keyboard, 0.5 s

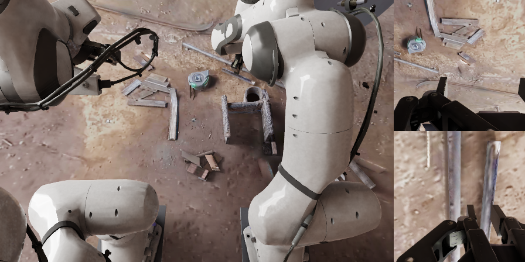R 159 921 763, 0 100 1, -49 1 -87, 27. L -257 526 465, 3 88 47, -100 0 6, 89. Camera 969, -2 89 46, 100 2 0

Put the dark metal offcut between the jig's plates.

R> a41 r42 s72 z5
